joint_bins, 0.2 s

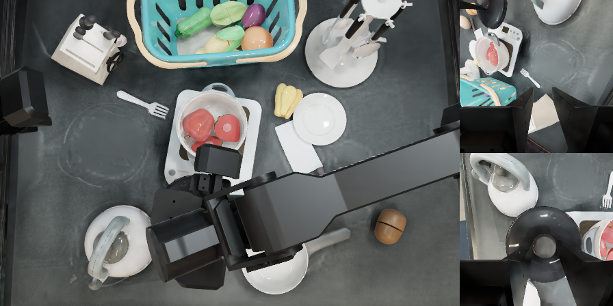R joints 13 133 127 -62 9 27, -125 64 120, 5 40 -91, 98 -20 -4, 29. L joints 5 50 57 -72 0 83, 11 270 183, 2 -42 -91, -17 89 -42, 25. Camera -110 9 706, 12 -1 -99, -6 -100 0

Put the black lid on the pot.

119 118 128 124 129 132 72 128 128 128 128 128 128 74
